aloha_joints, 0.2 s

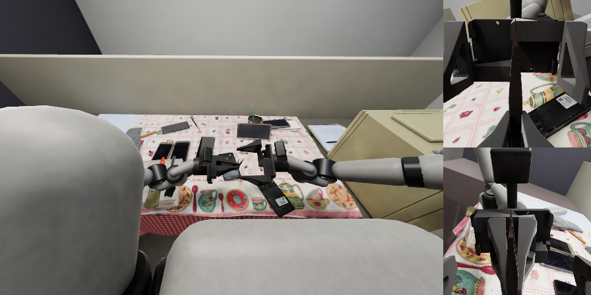R joints -53 62 -89 -108 27 -51 -21, 340 0 169, 0 100 0, 94 0 35, 89. L joints -43 63 -81 -106 25 -52 -25, 347 13 143, 1 -100 1, -94 -1 -35, 8. Torso joints 600. Base. Camera 63 61 508, 71 0 -70, 0 -100 0
[-0.753, 1.100, -1.407, -1.851, 0.445, -0.903, -0.430, 0.09, -0.916, 1.086, -1.545, -1.888, 0.479, -0.887, -0.367, 0.99, 0.600, 0.000, 0.000, 0.000]

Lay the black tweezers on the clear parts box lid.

[-0.755, 1.122, -1.406, -1.831, 0.462, -0.949, -0.489, 0.00, -0.930, 1.098, -1.545, -1.863, 0.480, -0.912, -0.435, 1.00, 0.600, 0.000, 0.000, 0.000]
